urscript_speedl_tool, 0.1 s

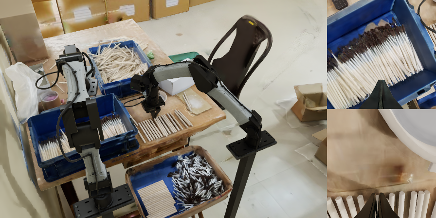R -50 963 1022, 2 100 -1, 91 -1 41, 5. L -293 710 857, 0 91 40, 100 0 -1, 0. Camera 981, 0 67 74, 100 0 0

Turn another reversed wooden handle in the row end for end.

speedl(in_tool([0.000, 0.000, 0.000, 0.00, 0.00, 0.00]), a=5) # right
rq_move(255) # right
speedl(in_tool([0.000, 0.000, 0.000, 0.00, 0.00, 0.00]), a=5) # left
rq_move(255) # left
